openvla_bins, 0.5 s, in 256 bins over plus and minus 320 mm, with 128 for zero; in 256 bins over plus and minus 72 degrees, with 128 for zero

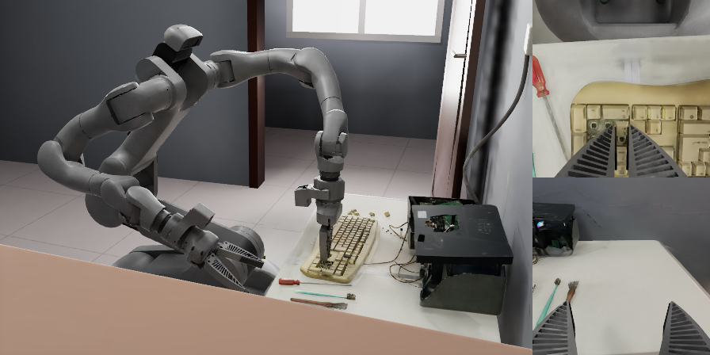R -39 238 1386, 85 51 -14, -34 32 -89, 119. L 172 225 1671, -1 94 34, 34 -32 88, 13. Base. Camera 831, 0 -94 -34

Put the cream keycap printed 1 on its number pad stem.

128 128 128 128 128 128 253 128 129 128 128 128 128 14 128 128 128
